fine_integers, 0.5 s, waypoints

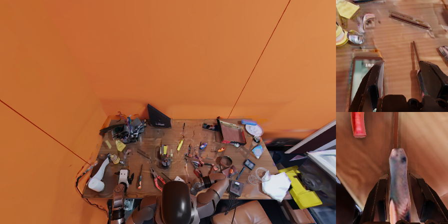R 138 -33 18, 27 37 -89, 83 -56 1, 26. L 189 317 105, 78 -6 -63, -8 -100 0, 46. Camera -65 17 1072, 65 4 -76, 3 -100 -3
13776,-3252,1787,-25300,-13395,-6220,2609,18922,31670,10540,28010,-1051,13412,4550

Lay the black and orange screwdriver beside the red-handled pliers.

14042,-2861,2004,-25243,-13205,-6440,4174,18921,31683,10523,28010,-1042,13405,4596
